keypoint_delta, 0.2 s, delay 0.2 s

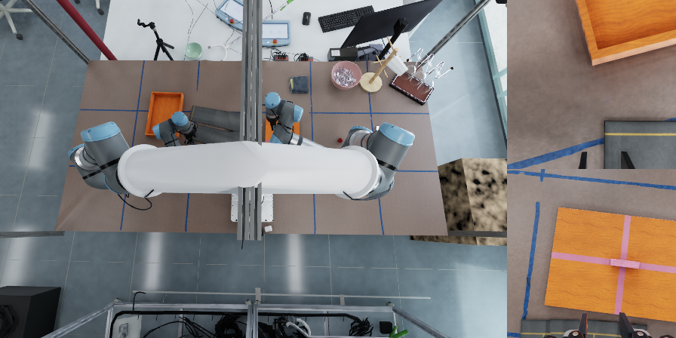R 102 1403 604, 8 100 0, 8 0 -100, 39. L -411 1541 569, 0 100 0, 30 0 95, 40. Camera 1576, -1 97 23, 100 1 0

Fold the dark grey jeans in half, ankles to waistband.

R426613411492501505479501495 L500500500499500496501500504
